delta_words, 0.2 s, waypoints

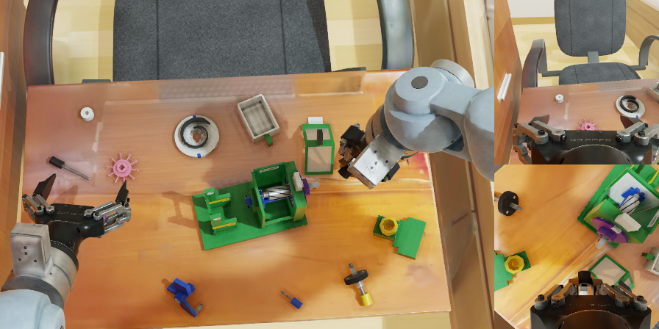R 158 1040 329, -17 98 7, -75 -17 64, 19. L -227 968 294, 9 60 79, 99 -2 -10, 104. Camera 1099, 0 95 31, 100 0 0

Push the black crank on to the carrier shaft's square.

R left 3 near 1 tipnear 5 cw 6 tipleft 5 close 13
